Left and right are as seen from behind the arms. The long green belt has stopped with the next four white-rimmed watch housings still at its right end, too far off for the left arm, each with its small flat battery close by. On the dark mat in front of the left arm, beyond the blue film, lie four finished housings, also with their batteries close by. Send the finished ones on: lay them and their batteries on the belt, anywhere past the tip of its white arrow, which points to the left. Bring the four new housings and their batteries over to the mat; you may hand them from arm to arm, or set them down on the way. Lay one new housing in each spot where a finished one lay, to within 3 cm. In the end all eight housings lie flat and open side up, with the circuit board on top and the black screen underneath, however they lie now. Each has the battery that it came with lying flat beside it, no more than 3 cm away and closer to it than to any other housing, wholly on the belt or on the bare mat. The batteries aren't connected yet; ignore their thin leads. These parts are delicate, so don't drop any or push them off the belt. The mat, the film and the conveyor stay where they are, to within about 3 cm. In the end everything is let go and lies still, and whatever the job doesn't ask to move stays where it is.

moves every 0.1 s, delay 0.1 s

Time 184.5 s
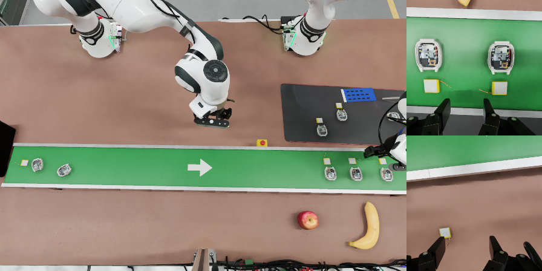C570 R501734349497600501401497513066e412629419 L657733309499600502400499499050e633610413

R457497489499506498500 L458495521
R457497489499506498500 L457495521
R456497489499506498500 L457495521
R459497489499506498500 L458495521
R459497489499506498500 L458495521
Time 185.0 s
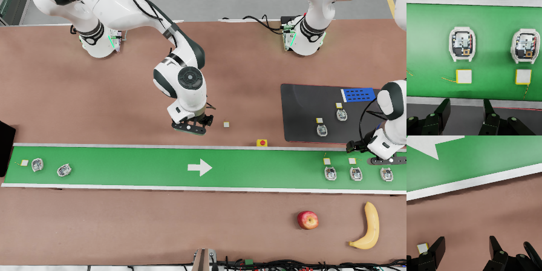C570 R484733344498600501403497523066e404621420 L641733315499600503400499499050e628606417

R459497488499505498500 L457495521
R461498488499505498500 L459495520
R460498487499505498500 L458495520
R460498487499504498500 L458495520
R462498486499504498500 L460495520
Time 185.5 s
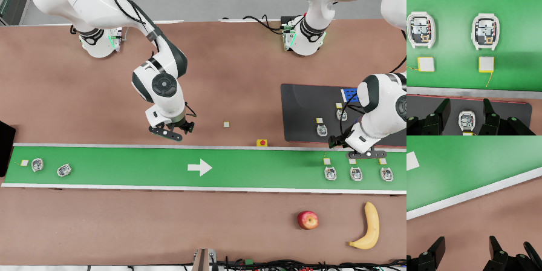C570 R466733339498600502406497533066e397615421 L625734320499600503400499499050e625603421

R461497486499503498500 L459495520
R461497485498503498500 L459495520
R463497486498503498500 L460496520
R462497485498503498500 L460496520
R462497485499504498500 L460496520
